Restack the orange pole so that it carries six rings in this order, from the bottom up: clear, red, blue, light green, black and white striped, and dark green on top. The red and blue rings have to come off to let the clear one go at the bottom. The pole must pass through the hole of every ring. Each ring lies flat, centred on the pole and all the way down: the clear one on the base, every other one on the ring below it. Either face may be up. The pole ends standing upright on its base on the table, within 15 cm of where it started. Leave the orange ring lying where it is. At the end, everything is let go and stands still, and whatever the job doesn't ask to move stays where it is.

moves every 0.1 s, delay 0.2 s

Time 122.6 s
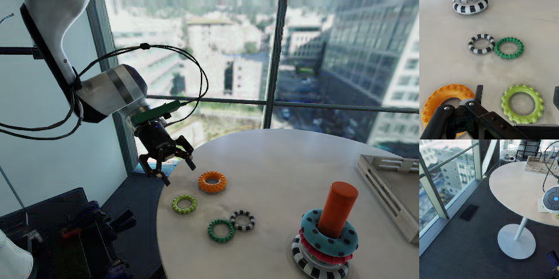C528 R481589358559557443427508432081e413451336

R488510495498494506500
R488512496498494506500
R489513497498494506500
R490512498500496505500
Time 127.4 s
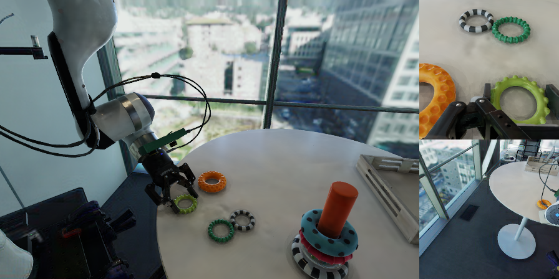C528 R484606351561558445433500426065e422458343

R496503500501500501484
R496503500
R496503500
R496503500
R496503500
R495499501
R494495502
R497476501
R499458500
R515444491499503500490
R527436480497505499490
R539435468494508498490
R545439462493509498490
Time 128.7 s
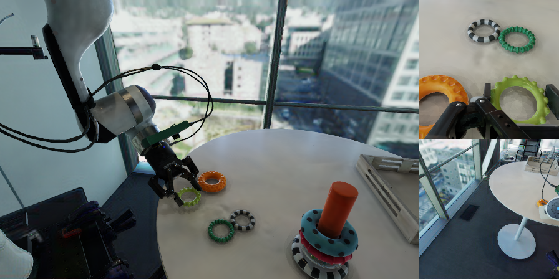C528 R488599353561558446433502426065e420456340

R547444462492510498490
R548447464492510498490
R548448467492510498490
R548449468493510498490
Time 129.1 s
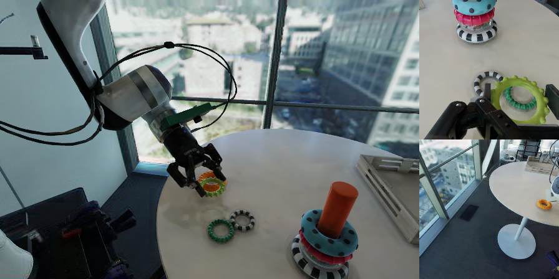C528 R504583343559553439427502431065e419451332

R549449469493509498490
R549450470493509499490
R549450470493509499490
R550451471492510498490
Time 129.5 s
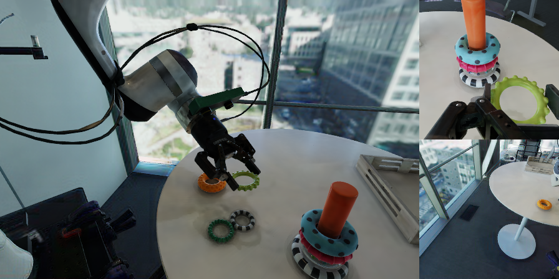C528 R524568332555547431421502439065e421451328

R551454472492510498490
R552457473492510499490
R544472478493509500490
R533485484494507500490
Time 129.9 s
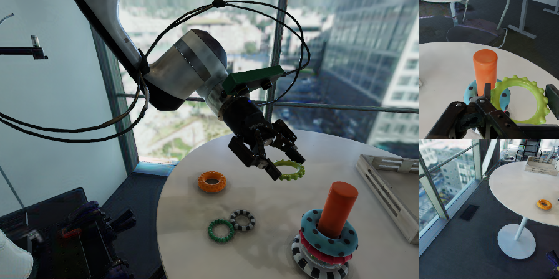C528 R538556323552541425417502444065e424452327

R522495490495506501490
R514499494496505501490
R510497497496505502490
R507495497497504502490
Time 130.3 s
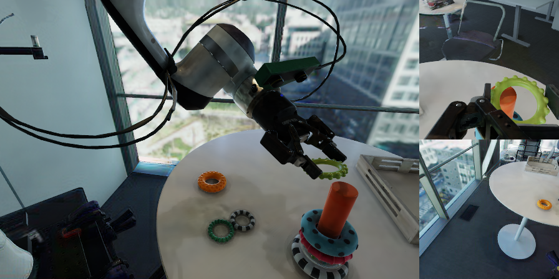C528 R550552317548537421414502449065e430456328

R505494497497504502490
R504494497497504502490
R503494496497504502490
R503494496498504502490
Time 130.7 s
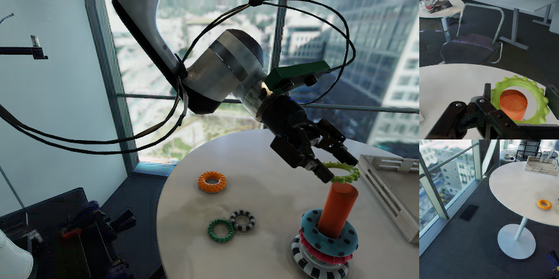C528 R554552315547535419413502450065e434459330

R500494498498503502490
R497494499498503502490
R495494501498503503490
R494494501498503503490
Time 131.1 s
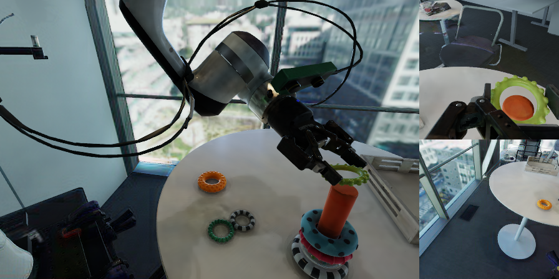C528 R557552314547534419413503451065e435460330

R494493501498503503490
R493493501499503503490
R493495502499502502490
R494496503
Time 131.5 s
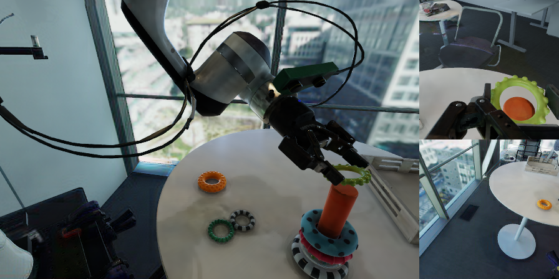C528 R557552314546534418412501452065e436460330

R495498503
R496498501
R498499499
R499499498
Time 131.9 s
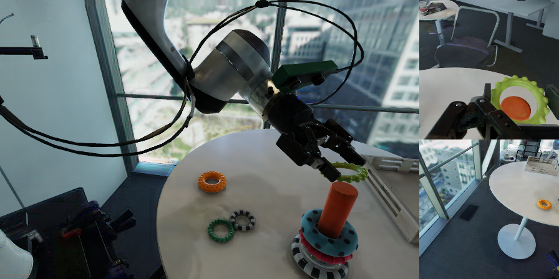C528 R555551315544534417412500453065e435460331

R499499498
R499499498
hold
hold
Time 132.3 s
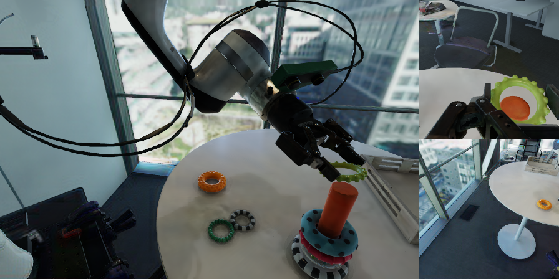C528 R555551314544534417412500453065e435460331

hold
hold
hold
hold
